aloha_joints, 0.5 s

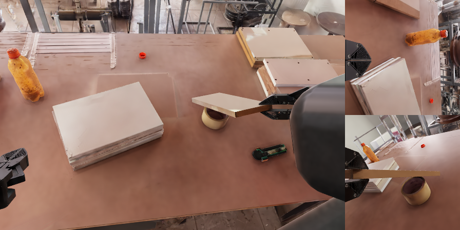R joints 36 -25 -37 -131 -165 25 -60, 337 -281 215, 63 58 -51, -66 7 -74, 16. L joints 15 33 31 -141 30 71 -26, 431 339 191, 74 -27 -61, -35 -94 0, 0. Camera 76 189 728, 50 -33 -80, -42 -90 11
[0.268, 0.572, 0.533, -2.454, 0.523, 1.233, -0.446, 0.00, 0.632, -0.432, -0.649, -2.286, -2.888, 0.434, -1.040, 0.16]

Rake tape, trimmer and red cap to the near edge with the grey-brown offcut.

[0.268, 0.572, 0.533, -2.454, 0.523, 1.233, -0.446, 0.00, 0.922, -0.242, -0.771, -2.419, -2.885, 0.592, -0.958, 0.00]
